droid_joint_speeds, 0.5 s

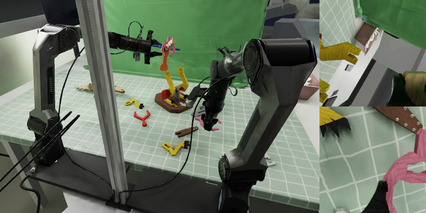R joints 20 82 -45 -1 48 -59, 248 -207 80, 17 4 -98, 97 -17 16, 65. L joints -12 108 -84 -88 41 -14, 490 47 249, 57 -77 -29, 48 3 87, 24. Camera -390 -207 531, 81 25 -54, 29 -96 0

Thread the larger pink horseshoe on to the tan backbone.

[0.20, -0.13, -0.17, -0.18, -0.08, 0.07, 0.76, 0.00, 0.00, 0.00, 0.00, 0.00, 0.00, 1.00]
